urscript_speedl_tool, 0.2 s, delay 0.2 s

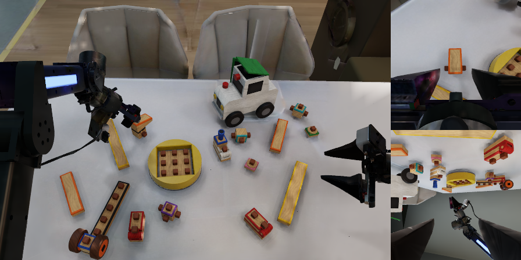R 285 525 341, -84 43 34, -38 -1 -93, 62. L -182 598 563, 33 86 39, 77 -1 -64, 55. Camera 702, 0 76 64, 100 0 0

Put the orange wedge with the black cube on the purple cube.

speedl(in_tool([0.000, 0.000, 0.000, 0.00, 0.00, 0.00]), a=5) # right
rq_move(64) # right
speedl(in_tool([0.001, 0.000, 0.030, 0.00, 0.00, 0.00]), a=5) # left
rq_move(84) # left
